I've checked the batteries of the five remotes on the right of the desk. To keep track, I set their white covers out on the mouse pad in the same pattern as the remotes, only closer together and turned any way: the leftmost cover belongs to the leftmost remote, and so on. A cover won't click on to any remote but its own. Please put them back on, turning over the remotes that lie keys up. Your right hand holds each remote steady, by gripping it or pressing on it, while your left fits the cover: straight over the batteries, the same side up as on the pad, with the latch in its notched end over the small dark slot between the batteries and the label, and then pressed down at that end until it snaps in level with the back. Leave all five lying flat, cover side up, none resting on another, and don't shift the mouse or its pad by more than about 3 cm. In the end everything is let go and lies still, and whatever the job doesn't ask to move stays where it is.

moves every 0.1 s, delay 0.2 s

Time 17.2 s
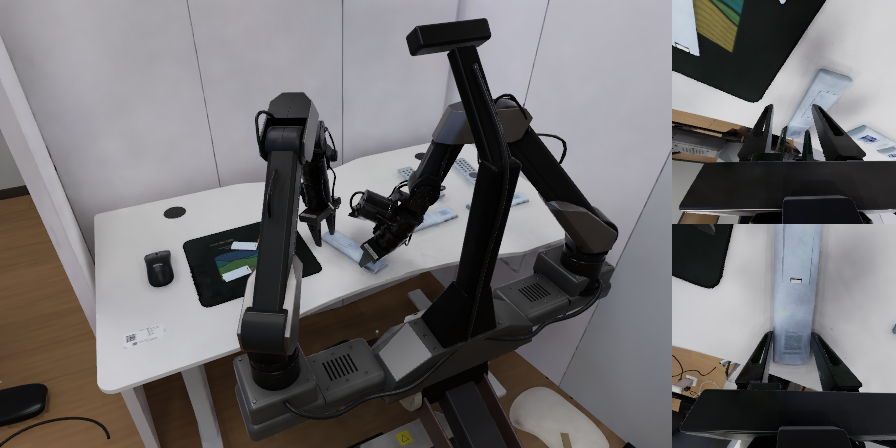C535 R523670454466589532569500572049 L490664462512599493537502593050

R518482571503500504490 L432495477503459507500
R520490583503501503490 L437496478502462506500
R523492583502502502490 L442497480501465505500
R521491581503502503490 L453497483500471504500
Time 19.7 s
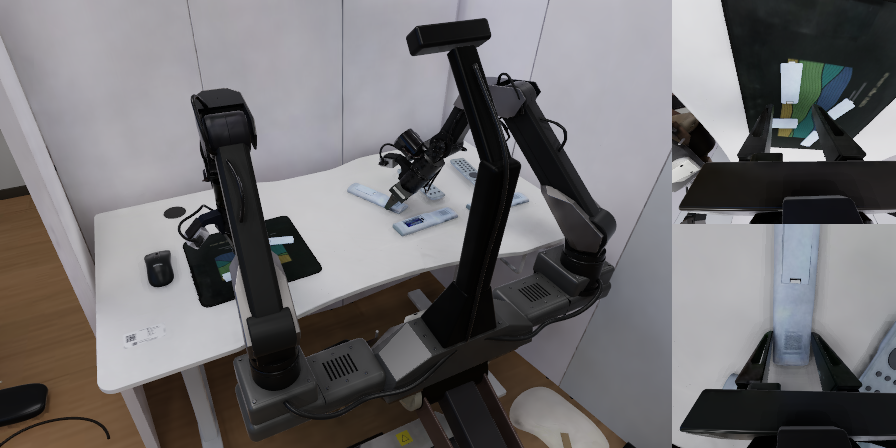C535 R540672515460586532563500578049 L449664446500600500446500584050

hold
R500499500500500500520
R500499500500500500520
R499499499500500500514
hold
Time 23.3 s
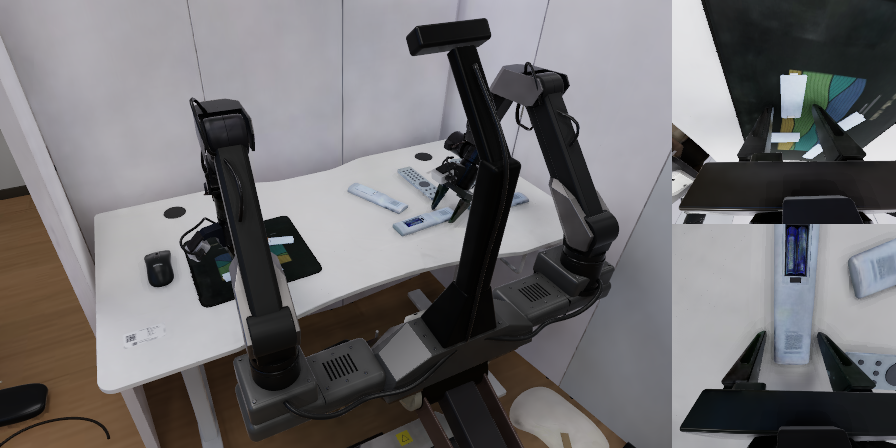C535 R572671501456587476452500588067 L448672446499600501446499584050

R500500500500500501480 L499505500500500500483
R500500500500501500488 L499505500500500500494
R499500501500500500488 L499504500499500500494
R500500500500500500488 L499504500499500500494
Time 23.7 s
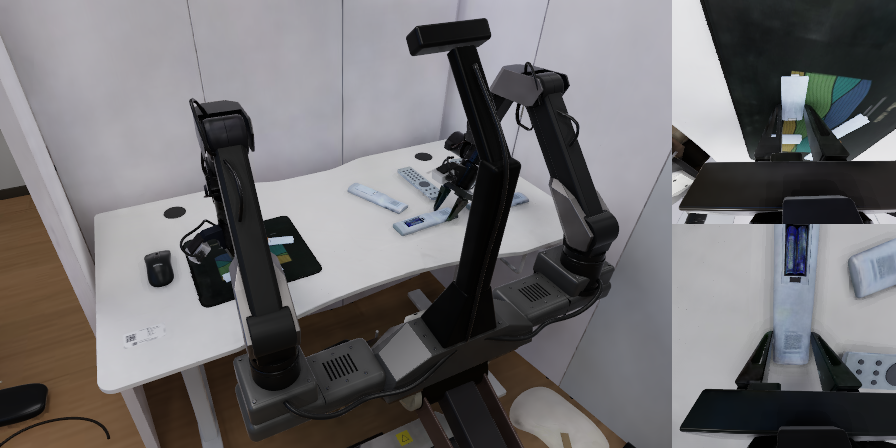C535 R572671501456586476452500588049 L448673445500600501447499585027

L499505500499500500504
L500505499
L500504499
L499504500
L499504500
L500504500
L500504499
L500504499
R499493500 L500498500
R499486500 L500490500
R492476493500505500490 L509482503500507499500
R484468489501510500490 L518475507501514499500
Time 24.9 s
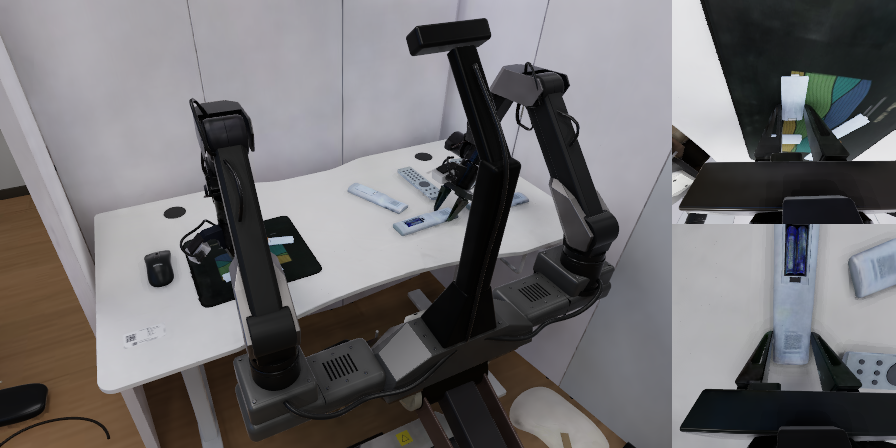C535 R572670500456586475452501588049 L448672445500600500447500585027

R466476473502519501490 L535478516503526498500
R453490460502529501490 L550485520503536497500
R447498448502529501490 L559490521502540495500
R447499445502529501490 L561492520501541495500
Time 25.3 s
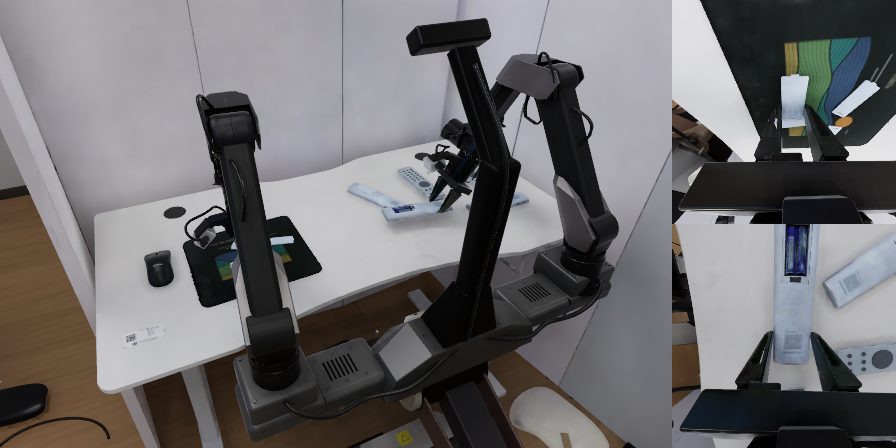C535 R559662492451587494491502600049 L461665450503600501483500598027

R446499446502529501490 L560493520500541496500
R445499446501529501490 L561495518498541496500
R446500448501527501490 L556496517498537496500
R447500451501525501490 L551498515498533496500
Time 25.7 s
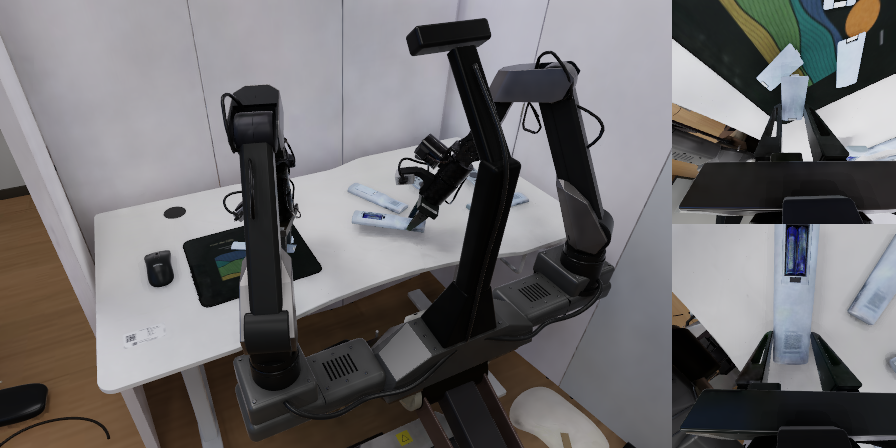C535 R540663473455588519540501592049 L482662458507600499537499593027

R455501458501522501490 L542499511498527497500
R461501464501518500490 L536499509498522498500
R474506475501513500490 L525500505498515499500
R481509483501508500490 L518500503498511499500
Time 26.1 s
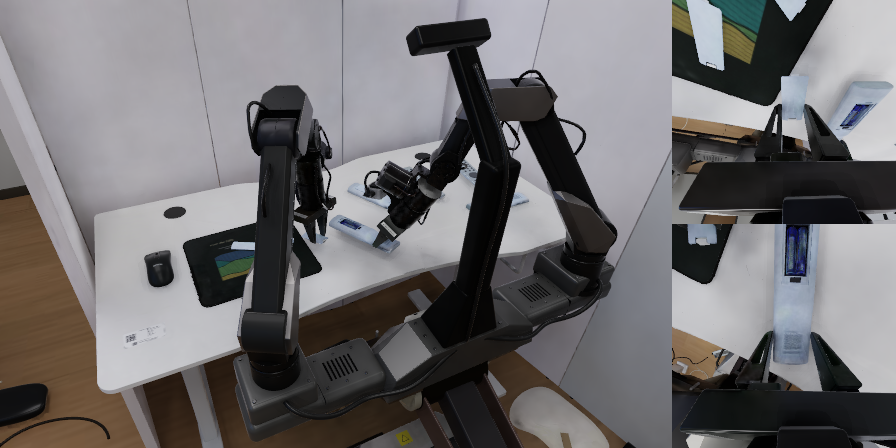C535 R524664459464587532568501573049 L496661463509599494566498575027

R490514492500504500490 L510501500498506500500
R494517496 L506500500
R497516498 L503500499
R499513499 L502499499
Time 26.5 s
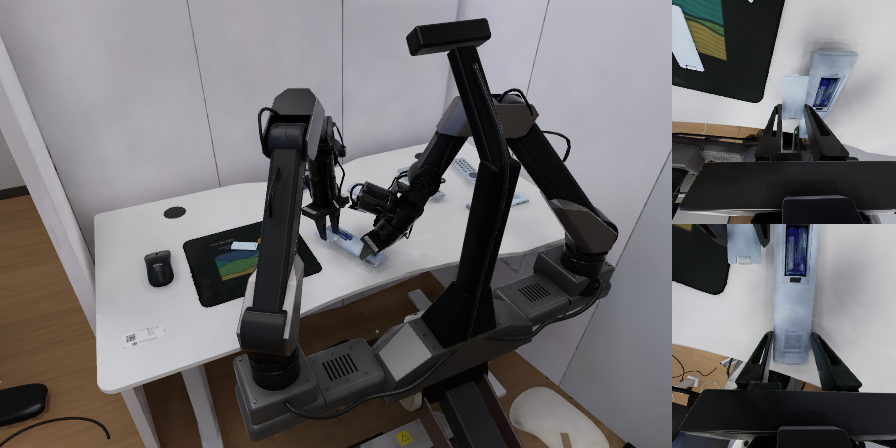C535 R521669455466588534572500570049 L499661463509599492571499570027

R500508499 L502499498
R500503499 L502499498
R501502499 L502499499
R501502499
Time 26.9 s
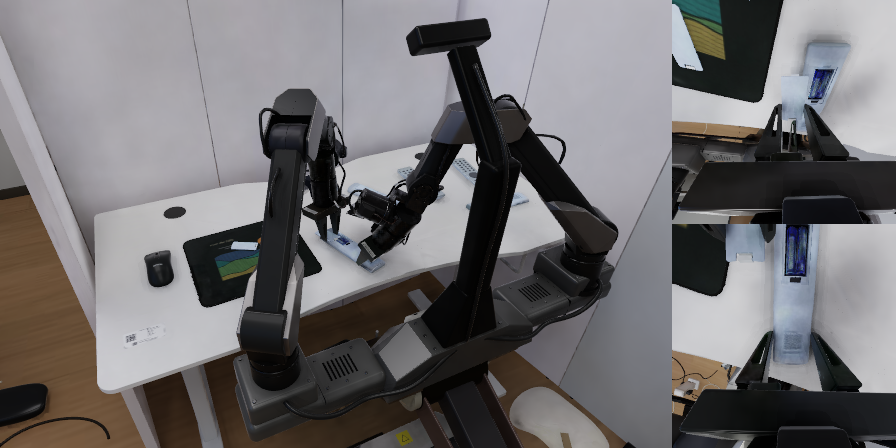C535 R520671455465587535572501569049 L499661463509599492572499570027

R501502499
R501502499
R501502499
R501502499
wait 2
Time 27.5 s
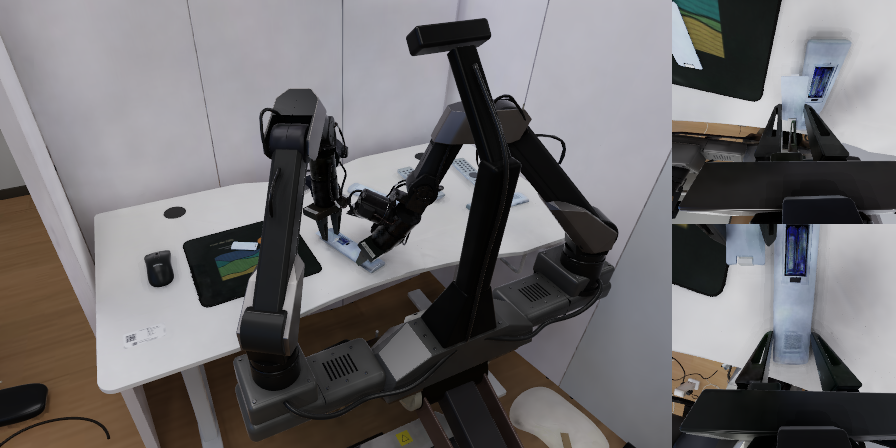C535 R520671455464587535572502569049 L500661463509599492572500570027

hold
L504502504
L507505507
L513511512500501500500
L517515515499502500500
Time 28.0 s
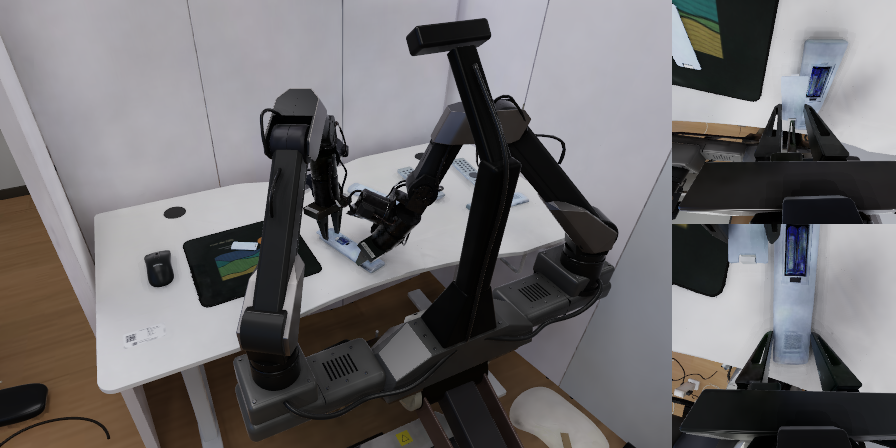C535 R520671455464587535572502569049 L501661465509599493572499569027

L515516512
L510515507
L505513502
L502511502
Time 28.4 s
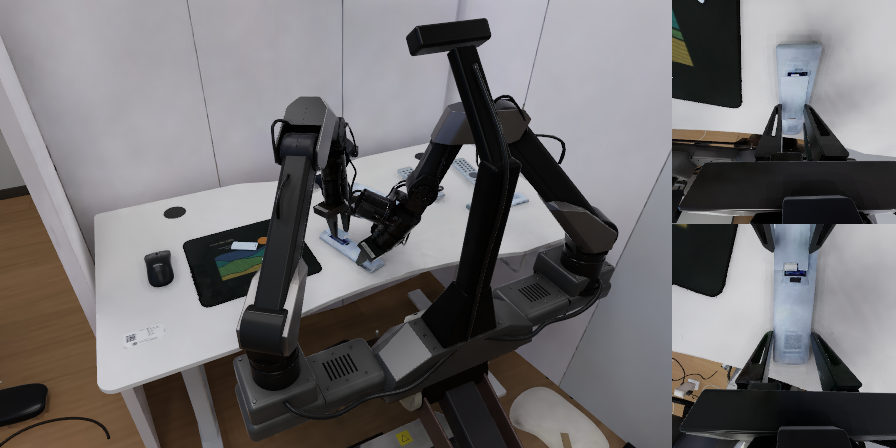C535 R520671455464587535572502569049 L506665469509599492573499568027

L501510501
L500510501
L500507500
L499504499
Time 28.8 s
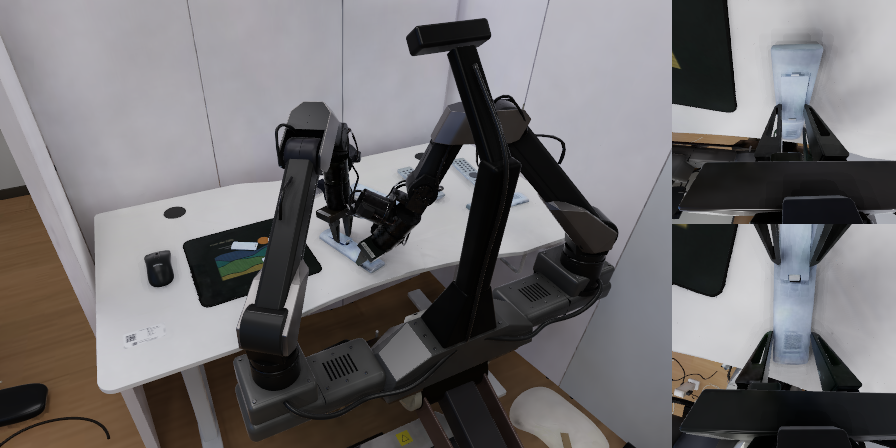C535 R520671455464587535572502569049 L507668470509599492573499568027

L499502499
L499502499
L499502499
L499502499
L499502499
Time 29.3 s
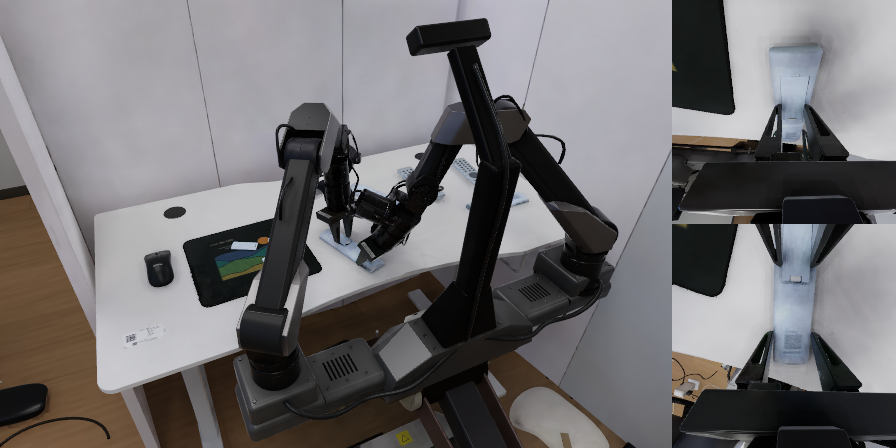C535 R520671455464587535572502569049 L507668470509599492573499568027

L499502499
L500502500500500500514
L501502500500500500509
L501496500500500500505
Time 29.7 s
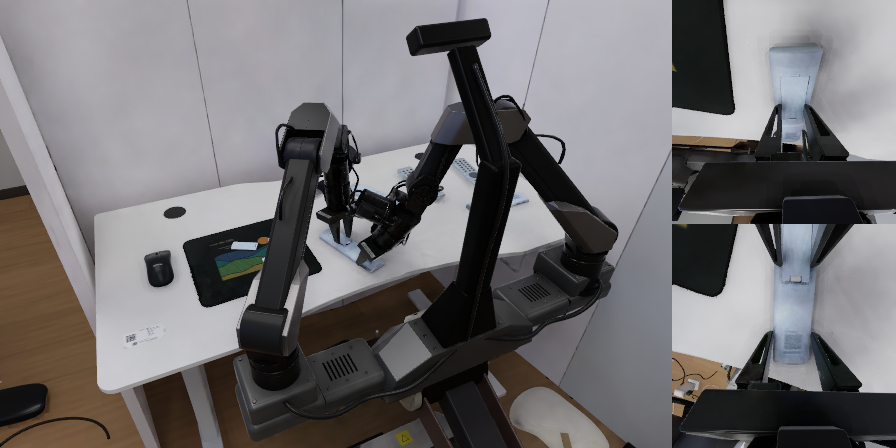C535 R520671455464587535572501569049 L507669470509599492573499568031

L500489501
L501488501
L503489501
L504491500498500497470
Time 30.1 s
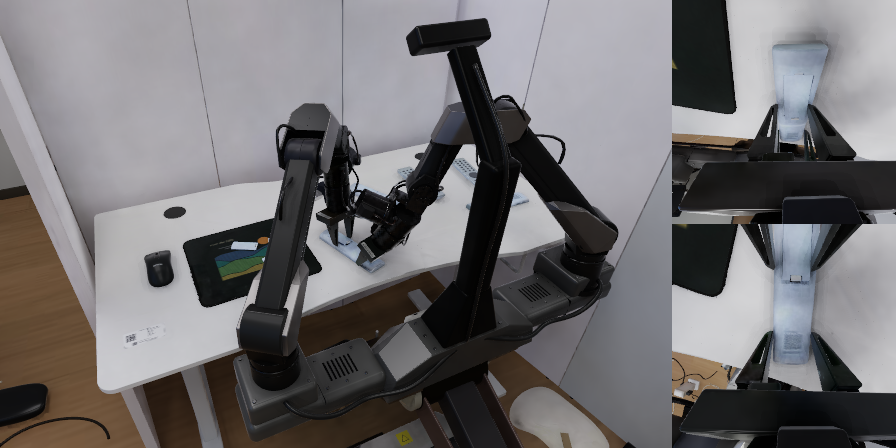C535 R520671455464587535572501569049 L507668469508599490573501568037

L504492500496500495470
L502497502498500496483
L499502501
L499504501
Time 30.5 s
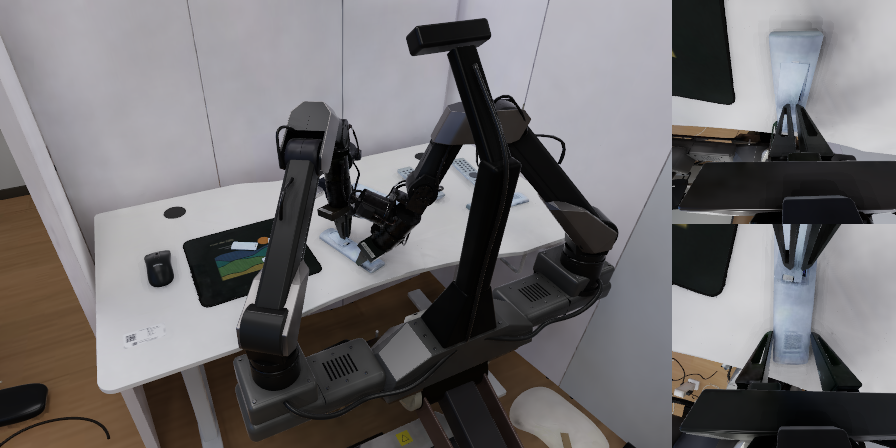C535 R520671455464587535572501569049 L508666468512598487573500568004

L500505501
L500506501
L500507501
L499508501
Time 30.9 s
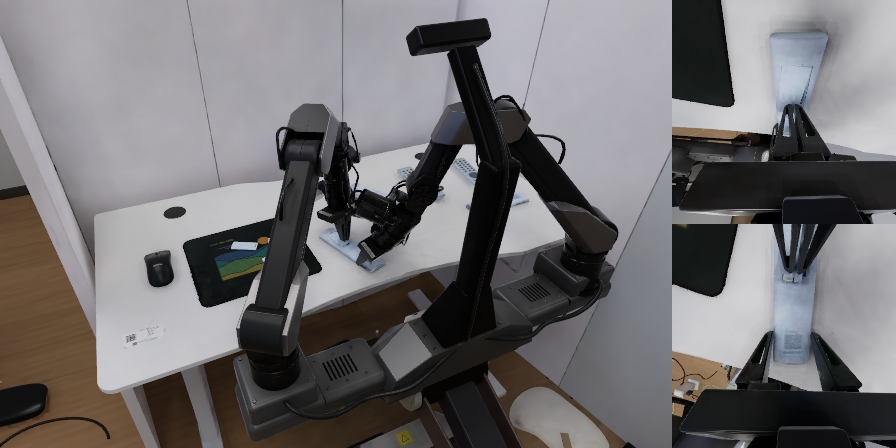C535 R520671455464587535572501569049 L508667468513598487573500569003

L499509500
L499510500
L499511500
L499511499
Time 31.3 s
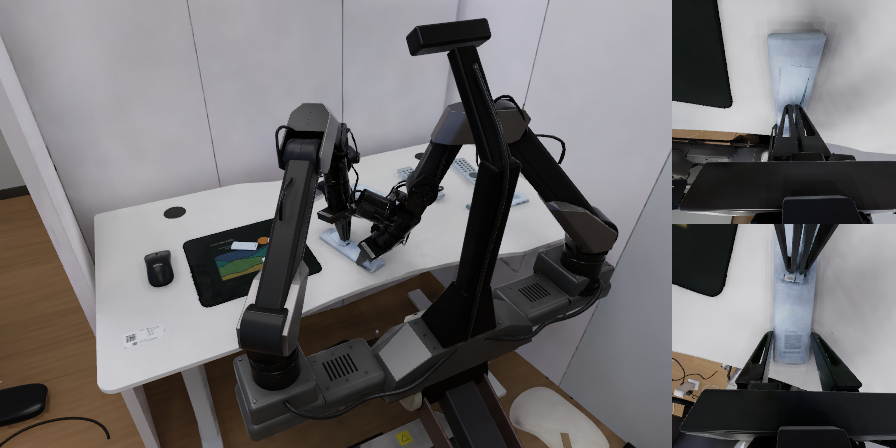C535 R520671455464587535572501569049 L508667468514598488573498569003

L498511499
L499511499
L499511499
L498511499
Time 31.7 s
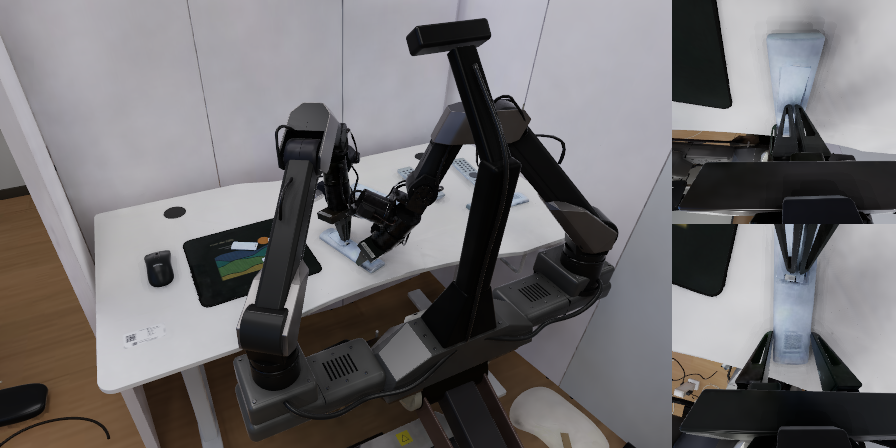C535 R520671455464587535572501569049 L508667469514598488573498569003

L498511499
L498511499
L499511499
L500511500
L501511501
L502511502
L502511502
L503511502
L504511503
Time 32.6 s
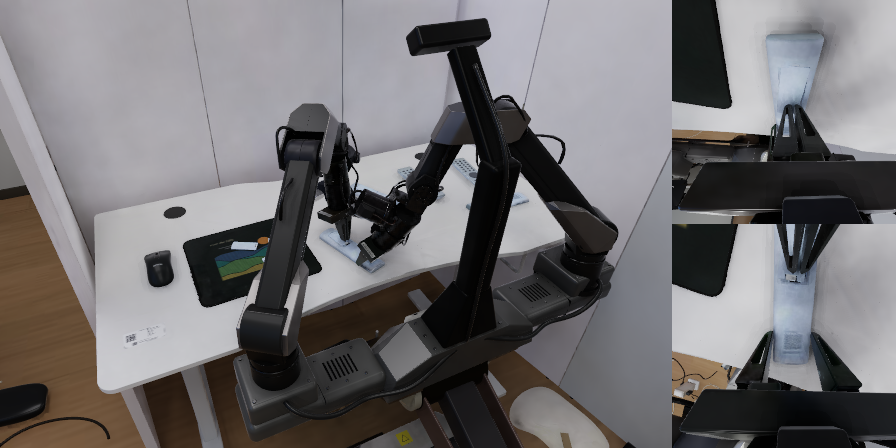C535 R520671455464587535572501569049 L508667469514598488573499569003

L503511503
L503511502
L502511501
L500509500
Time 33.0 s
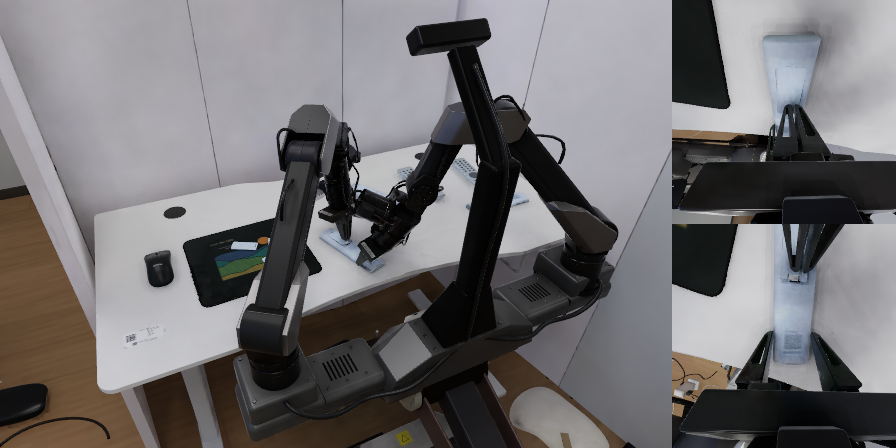C535 R520671455464587535572501569049 L509668470514598488573498568003

L500507500
L500507500
L500507500
L500507500
L499499501
L498492501
L497478506502499497540
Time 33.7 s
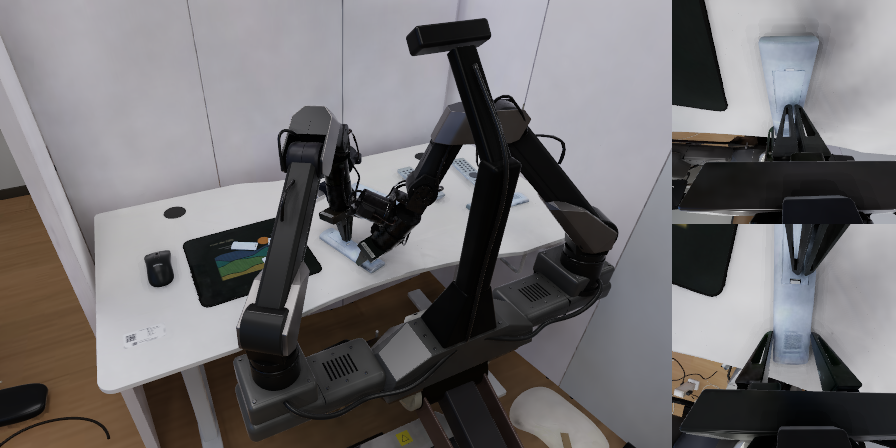C535 R520671455464587535572501569049 L509669470514598487573499568003

L496464512506497493540
R503494500 L493459522515490482540
R506487500 L491458528523484473536
R515476506501495500490 L484457527525481471524
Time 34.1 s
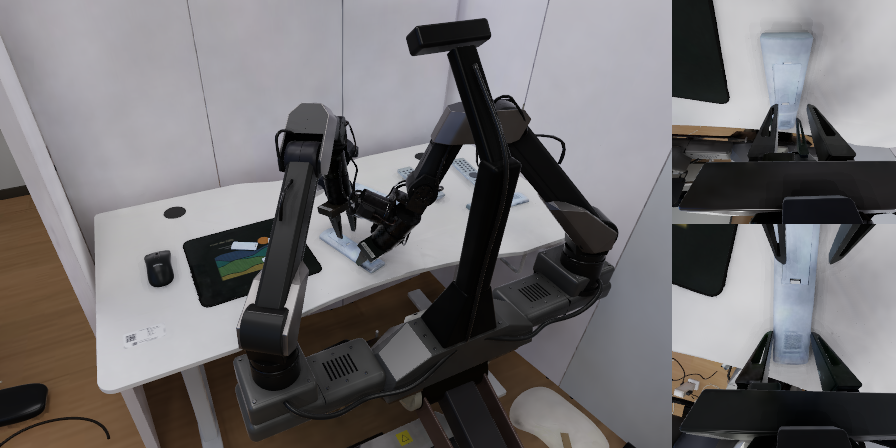C535 R520671455465587535572501569049 L510661473526596494569486571049

R519466512501492502490 L483455526526481471509
R529469531501481505490 L484456527526481471500
R536478548501471507490 L484458525525482471500
R546485560502471506490 L485463523523484474500
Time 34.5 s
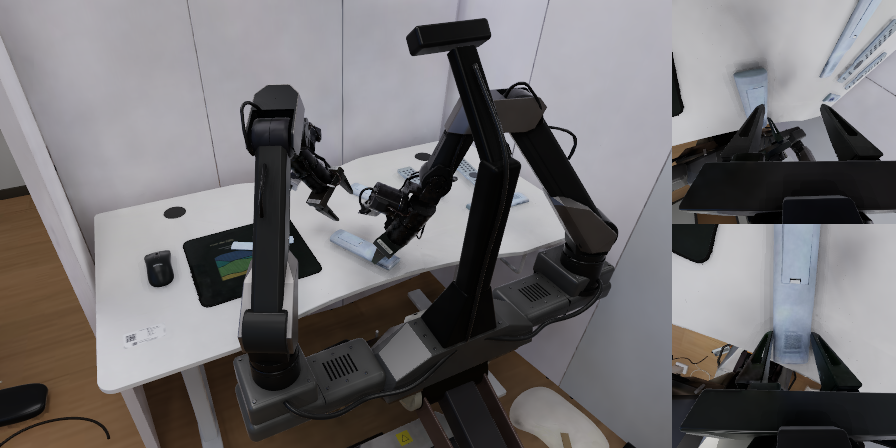C535 R530666456463589525555500584049 L507648484560573534532440573072

R548489560502471505490 L486467520522485476500
R546489561502471505490 L489474516518488481500
R546489563503471504490 L492480512515490484500
R544490561503473504490 L494487508510493489500
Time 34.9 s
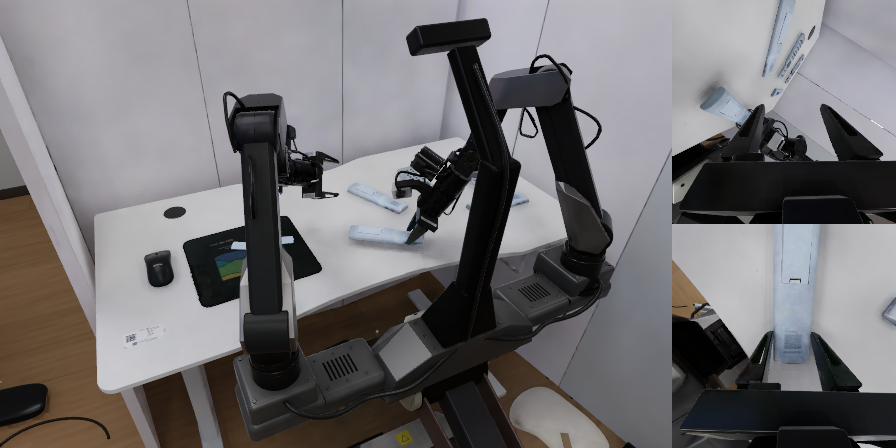C535 R550665474453588500505503600049 L503635493569536563493417555072

R541491559503475504490 L496496505506496493500
R534494551503479502490 L498498503503498497500
R528496544502483501490 L499499501
R517501533503489501490 L499499501
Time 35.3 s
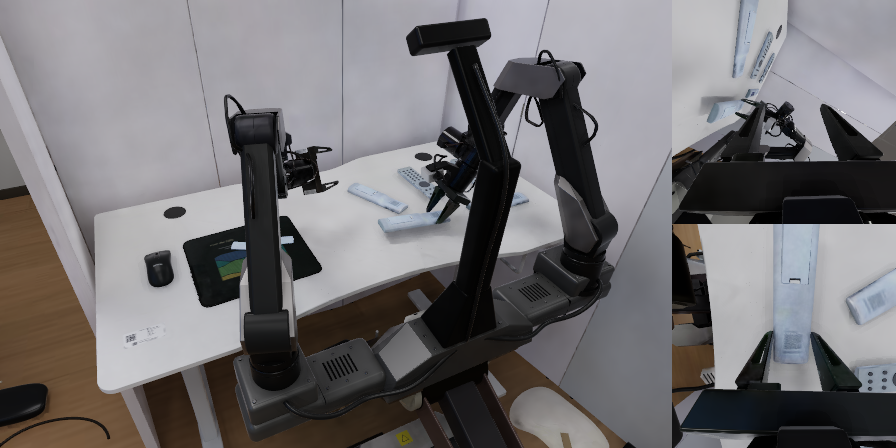C535 R567664492454586479463502593049 L501631495568521571480413546072

R510506525503495501490 L499498501
R504511515504498501490 L499498501
R501513512504500501490 L499497501
R499512511504500501490 L499497501
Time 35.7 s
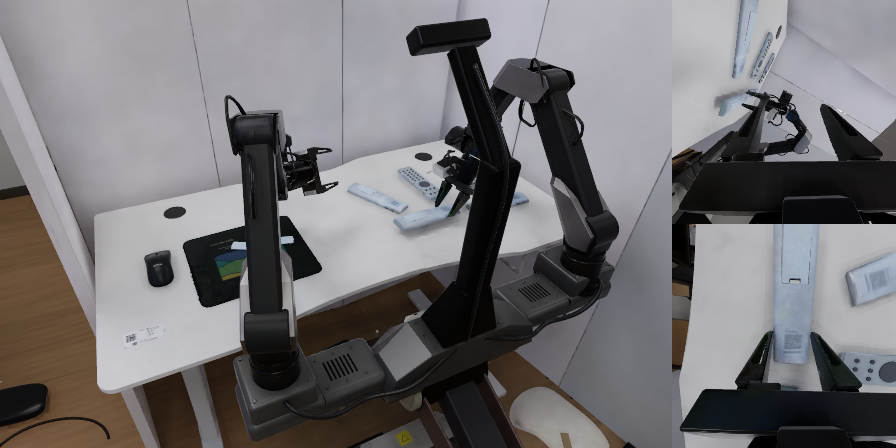C535 R572668499457586473452503588049 L501631495568522570480414546072

R499510509504501501490 L499498501
R499503509504501501490
R500502509504500500490
R500501508503500499490
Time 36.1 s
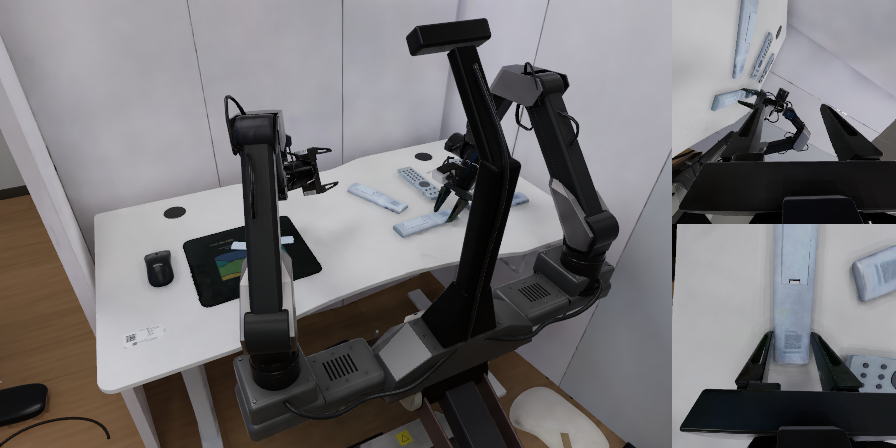C535 R571671499455585474452501588049 L501631495567522571479414546072

R500501508503501499490
R500501508504501499490
R500501508504500499490
R501501507503500499490
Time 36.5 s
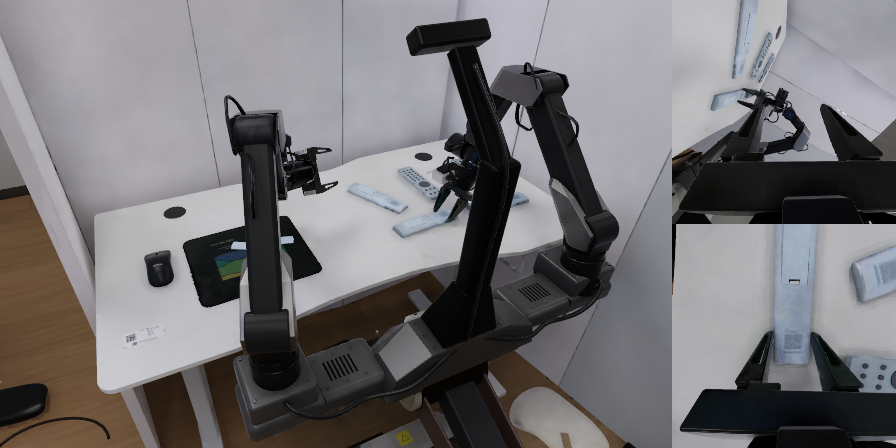C535 R571671500455585474452501588049 L501631495567521571479414546072

R501501507503500499490
R501501507503500499520
R501501506503500499520
R500499506503500500515
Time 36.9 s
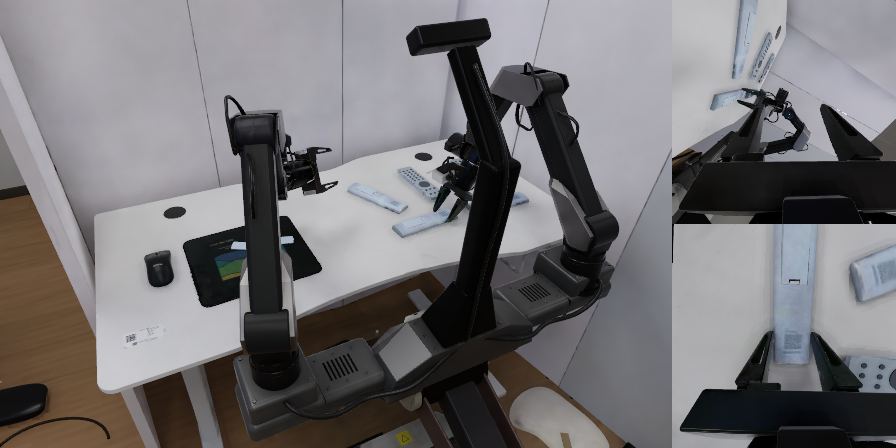C535 R572672500455586474452501588059 L501631495567521571479413546072

R499497506
R500497504
R500498502
hold
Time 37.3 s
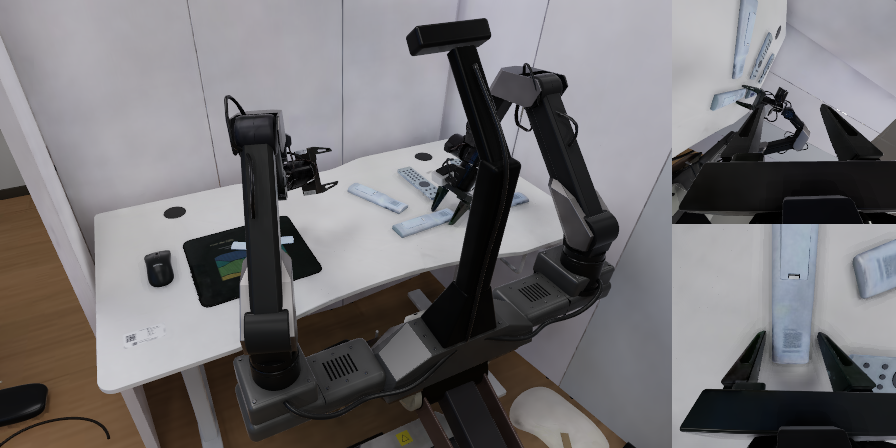C535 R572672501456586475452500588068 L501631495567521571479413546072

R500492501
R500486500
R499475504500504500500
R499469508500508500500
R498477516501522500500
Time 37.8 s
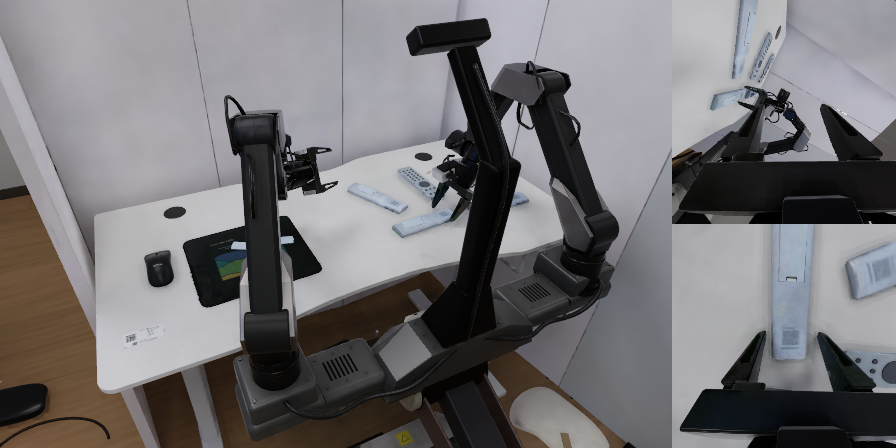C535 R572668501455586476454500589068 L501631495567521571479413546072

R497489520500534500500
R498498521500537500500
R498500522501537500500
R497500522501537500500
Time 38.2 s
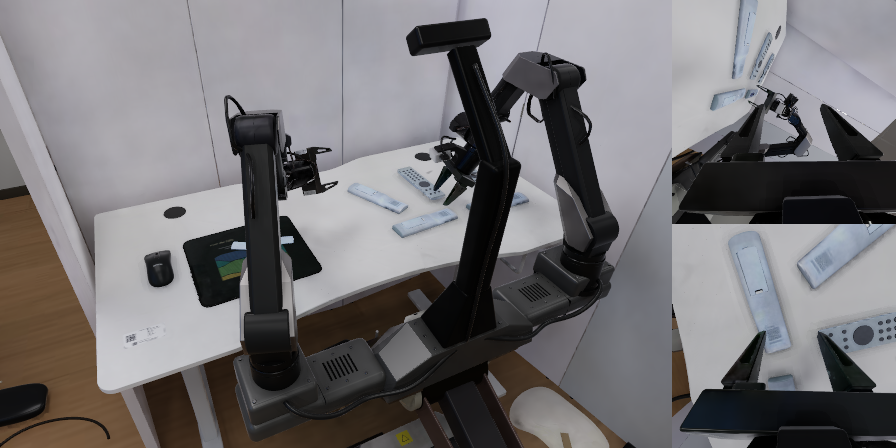C535 R571661510450586497495500600068 L501631495567521571479413546072

R496499521501537501500
R494500521501536501500
R494501520501536500500
R494500518500533500500
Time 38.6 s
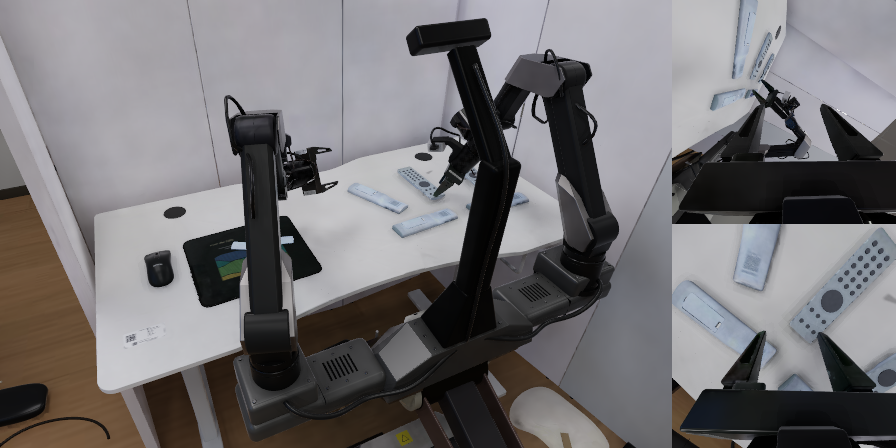C535 R571661521457587525551500586068 L501631495567521571479413546072

R493501516500529501500
R494502514500523500500
R494501511500519500500
R494501507500513500500
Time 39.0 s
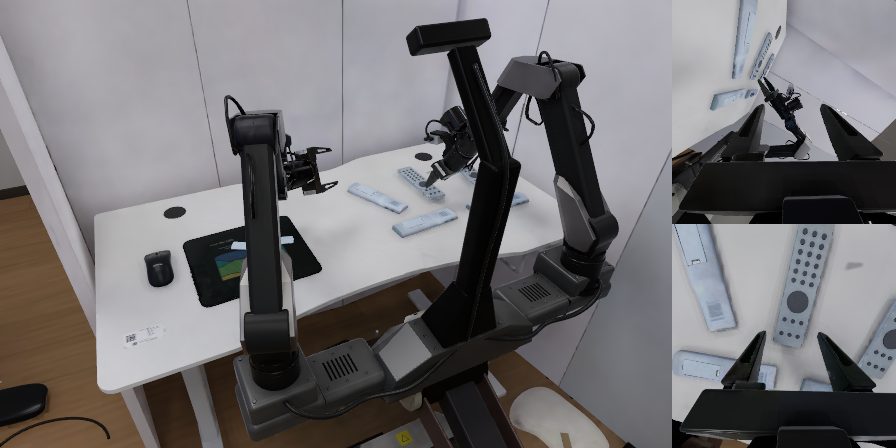C535 R571661528472586542583500555068 L501631495567521571479413546072

R495502503499507500500
R497502499499503500500
R498502498
R498502497
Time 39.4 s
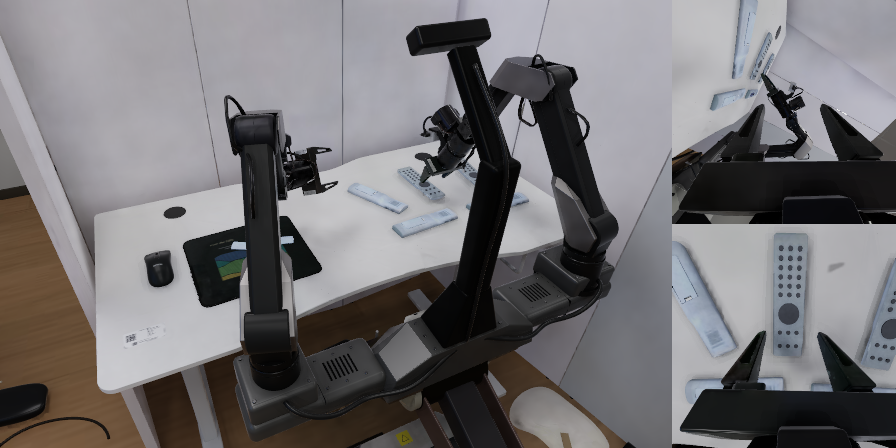C535 R570661531478586546590500543068 L501631495567521571479413546072

R497501497
R498502497
R498502497
R499501498
hold
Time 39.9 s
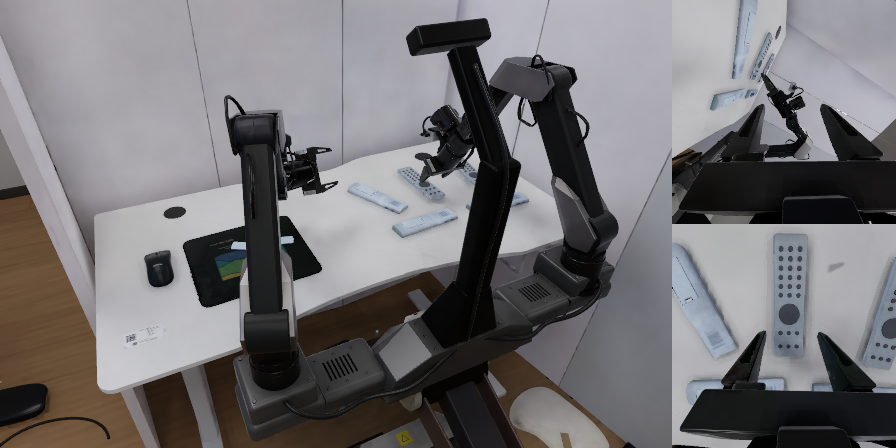C535 R569661531478586546590500543068 L501631495567521571479413546072

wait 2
R499508499
R498515498
R499521497
R500523496
R500520498
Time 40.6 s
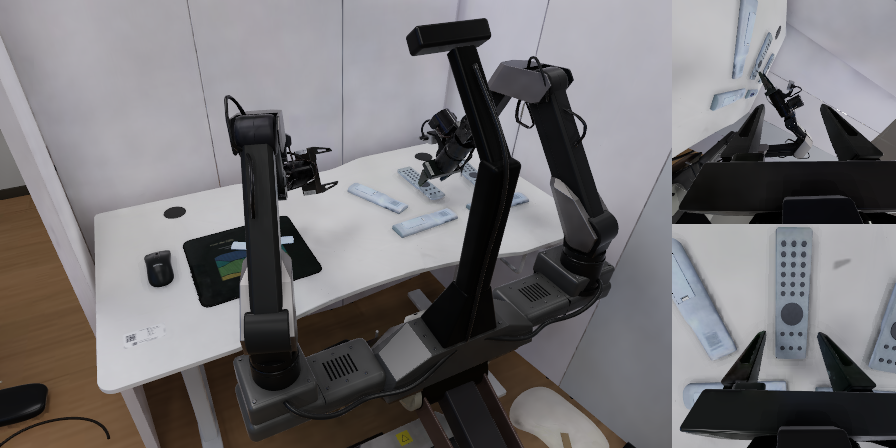C535 R568667530477586546590501543068 L501631495567521571479413546072

R500517499
R500509500500500500468
R501503500500500500468
R501499501500500500480
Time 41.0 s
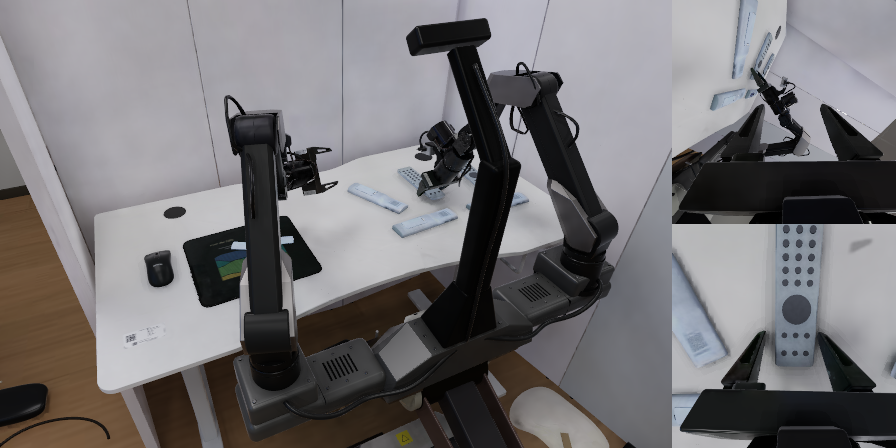C535 R568672529478586545590501543053 L501631495567521571479413546072

R500499501500500500487
R500499501500500500487
R501499501500500500487
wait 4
R500493499
R500486499
R494471496498501503490
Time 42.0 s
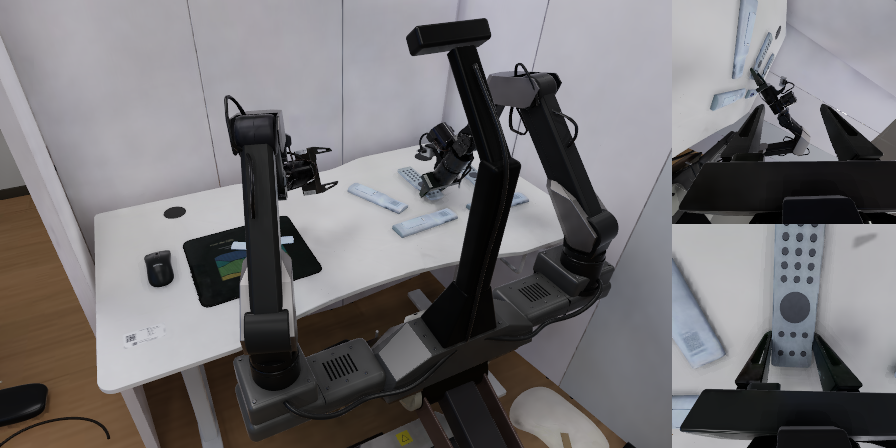C535 R569672529478587544590500543049 L501631495567521571479413546072

R486458495498502507490
R468452486490505518490
R456456475482508528490
R452460470479509530490
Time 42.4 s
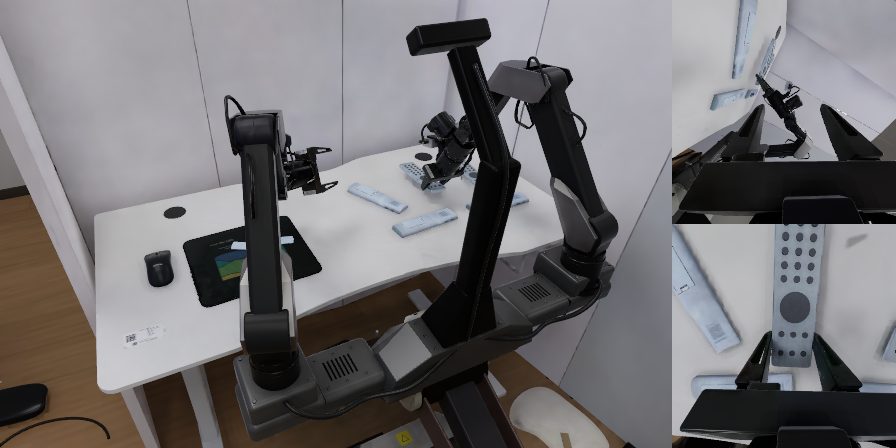C535 R564660524471589536592514538049 L501631495567521571479413546072

R451463468478509530490
R449463466478509530490
R449463466479509530490
R449462466479509531490
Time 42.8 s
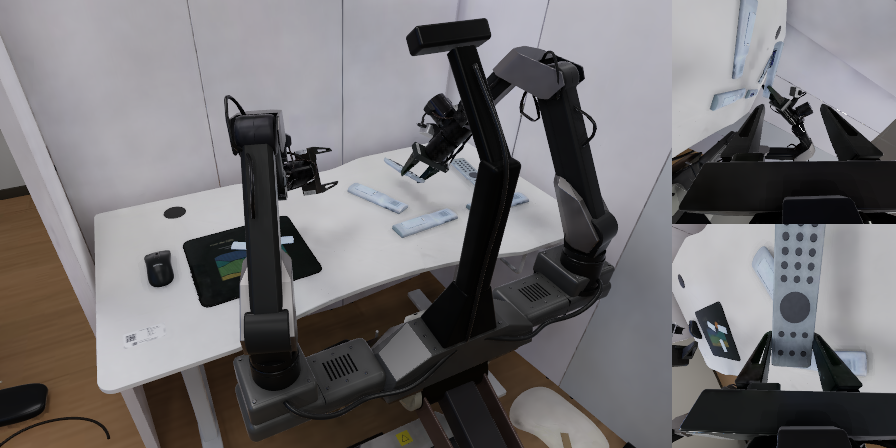C535 R546647511439578514579560509049 L501631495567521571479413546072

R451464464479508531490
R455467466481507528490
R459470467483506526490
R466475473486505522490
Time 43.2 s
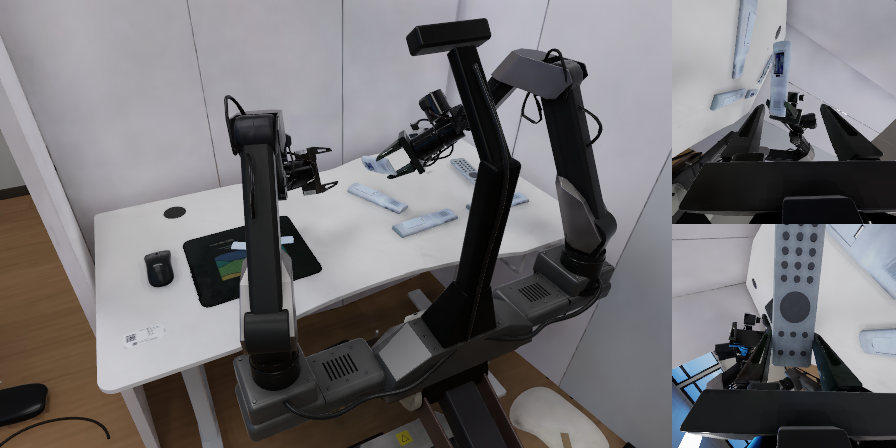C535 R525632497411546504543585471049 L501631495567521571479413546072

R472480477489503518490
R481487484493502511490
R487491489497502508490
R493493495499501505490
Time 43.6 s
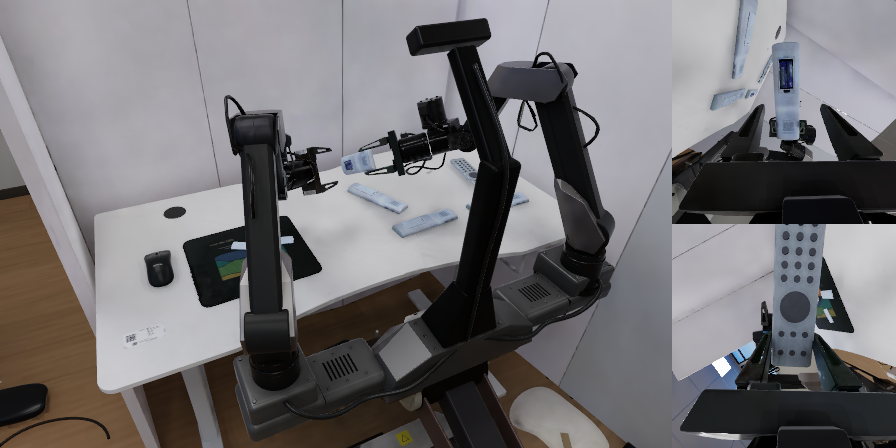C535 R516626489404529503525586456049 L501631495567521571479413546072

R497495498
R499496500
R499496501
R499496501
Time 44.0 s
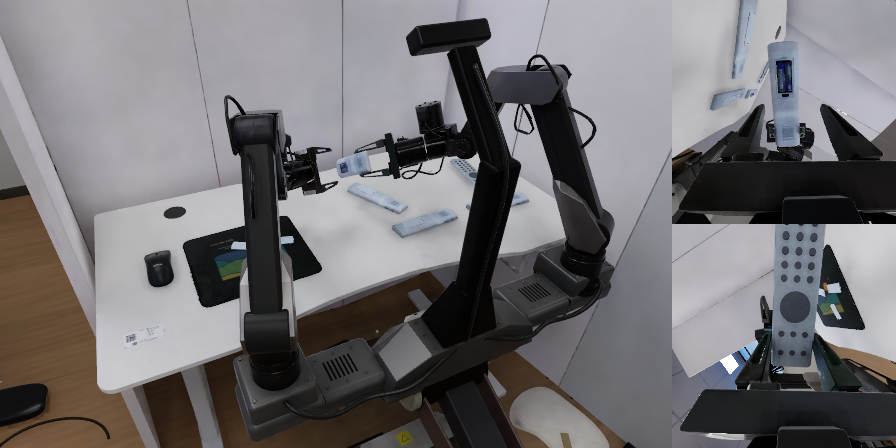C535 R515626488404526503522586454049 L501631495567521571479413546072

R499496500
R499496500
R499497500
hold
hold
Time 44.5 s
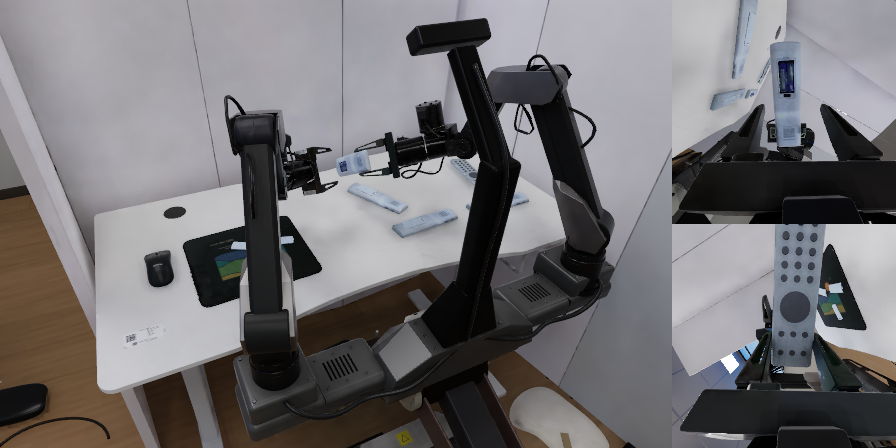C535 R514625488403525504521587454049 L501631495567521571479413546072

hold
L507502504499500500500
L515505508498500499500
L524507510497501498500
L530510510496502498500
L527508509497502499500
L523505507
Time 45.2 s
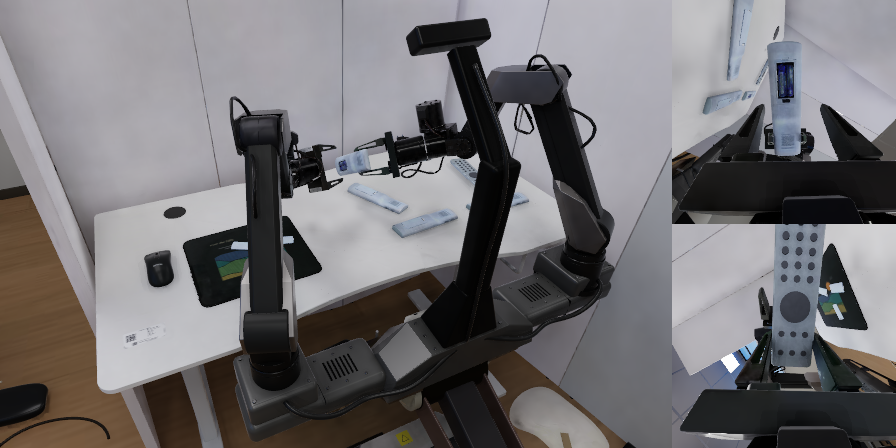C535 R514625488403525504521587455049 L506632499567521571478414546072

L514504503499501500464
L508503500499501500464
L503503499499500500478
L503502499499500500488
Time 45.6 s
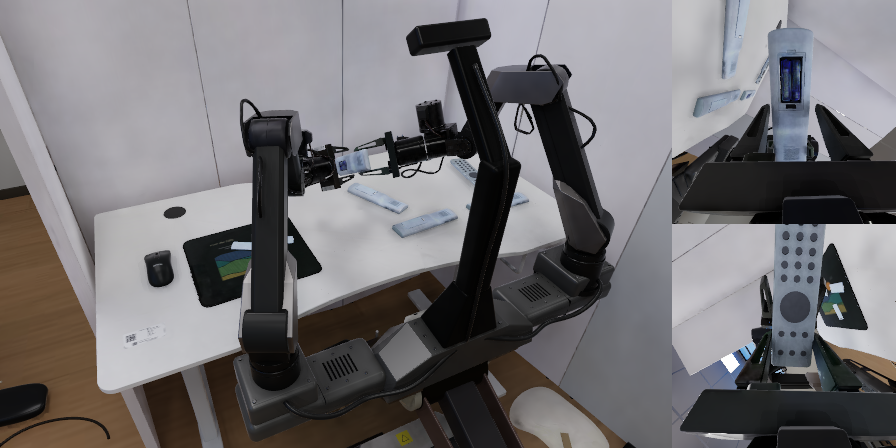C535 R514625488403525504520587455049 L512633501568522570478415548049

L503502499499500500488
L503502499499500500488
L502502499
L502501499
L502501500
L502501500
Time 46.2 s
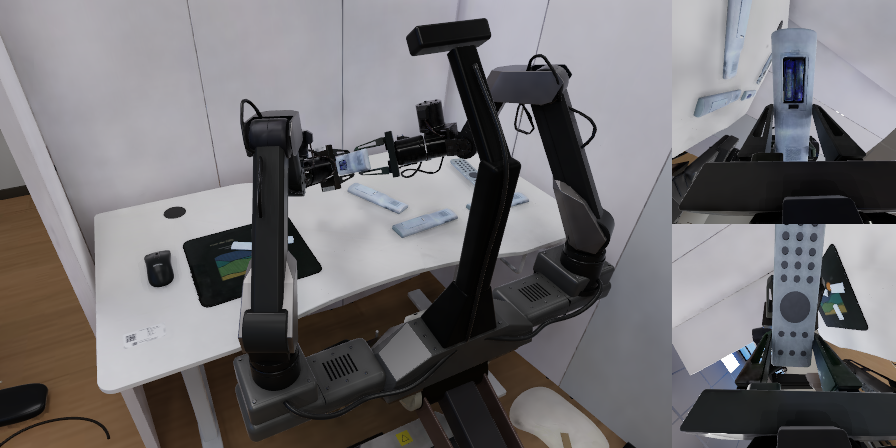C535 R514625488403525504521587455049 L512633501567522570478415548049

hold
hold
hold
R500500499500500500519
R500500499500500500519
